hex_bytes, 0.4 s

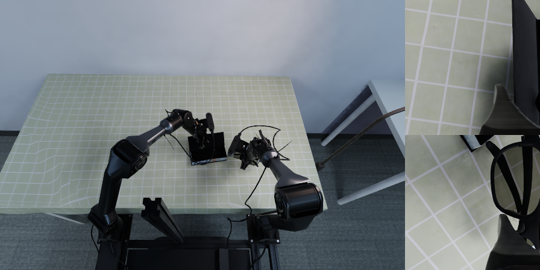R 204 882 400, -2 96 28, 45 -24 86, 26. L 31 891 487, 44 90 5, 16 -2 -99, 31. Camera 957, 1 87 50, 100 -2 0

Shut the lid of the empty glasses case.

69580A95E785760A57C8383285E76C7FF7EB805CCA
